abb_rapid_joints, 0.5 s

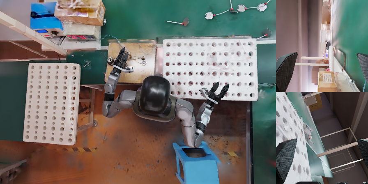R joints 49 -26 -20 -26 -31 -8 -31, 162 -341 156, 92 -35 15, -23 -21 95, 82. L joints 26 36 27 -36 42 -17 -9, 258 214 181, 97 -24 -1, -1 -1 -100, 82. Camera -1 -5 1076, 5 12 -99, 17 -98 -11
T_ROB_R: MoveAbsJ [48.8,-26.5,-20.0,-26.4,-31.0,-7.9,-31.3], vmax, fine, tool0;
T_ROB_R: g_MoveTo 82.2;
T_ROB_L: MoveAbsJ [25.9,35.5,27.3,-35.9,41.8,-17.5,-9.3], vmax, fine, tool0;
T_ROB_L: g_MoveTo 82.2;

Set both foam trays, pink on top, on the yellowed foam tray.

T_ROB_R: MoveAbsJ [56.0,-25.2,-24.0,-11.0,-39.2,-19.0,-46.9], vmax, fine, tool0;
